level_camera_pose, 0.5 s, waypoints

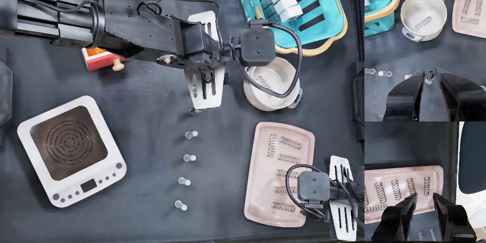R 407 650 -93, -22 95 -20, -16 -24 -96, 28. L 205 581 150, 62 78 4, 7 0 -100, 13. Camera 715, 22 97 10, 98 -22 0
R602663227478595480484476404028 L551645288562578504507500400013

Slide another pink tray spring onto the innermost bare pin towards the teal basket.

R600669223500600500479500402030 L548647287562578504507500400000
